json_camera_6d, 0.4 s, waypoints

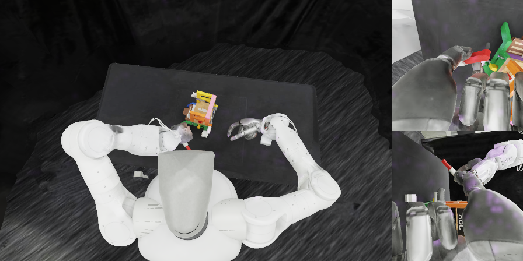R 165 31 1149, -79 61 5, 22 36 -91, 32, tips -46 -75 199, -44 -115 199, -24 -78 98, -3 -82 92, 18 -87 80. L -71 36 1173, -21 7 97, 75 -63 21, 9, tips -40 84 192, -41 101 193, -25 75 101, -5 78 96, 15 80 86. Camera 1288, -1 -30 -96
{"right": {"position": [0.165, 0.031, 1.149], "rotation": [0.571, 0.707, 0.416, 0.216, 0.360, -0.908], "gripper": 0.032, "thumb": [-0.046, -0.075, 0.199], "index": [-0.044, -0.115, 0.199], "middle": [-0.024, -0.078, 0.098], "ring": [-0.003, -0.082, 0.092], "little": [0.018, -0.087, 0.080]}, "left": {"position": [-0.071, 0.036, 1.173], "rotation": [-0.625, -0.776, -0.083, 0.751, -0.626, 0.210], "gripper": 0.009, "thumb": [-0.040, 0.084, 0.192], "index": [-0.041, 0.101, 0.193], "middle": [-0.025, 0.075, 0.101], "ring": [-0.005, 0.078, 0.096], "little": [0.015, 0.080, 0.086]}}

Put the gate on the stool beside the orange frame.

{"right": {"position": [0.167, 0.033, 1.149], "rotation": [0.588, 0.705, 0.396, 0.224, 0.329, -0.917], "gripper": 0.034, "thumb": [-0.046, -0.076, 0.199], "index": [-0.044, -0.115, 0.199], "middle": [-0.024, -0.078, 0.098], "ring": [-0.003, -0.082, 0.092], "little": [0.018, -0.087, 0.080]}, "left": {"position": [0.064, 0.014, 1.142], "rotation": [-0.451, -0.875, -0.178, 0.867, -0.477, 0.146], "gripper": 0.000, "thumb": [-0.040, 0.084, 0.192], "index": [-0.041, 0.101, 0.193], "middle": [-0.025, 0.075, 0.101], "ring": [-0.005, 0.078, 0.096], "little": [0.015, 0.081, 0.086]}}
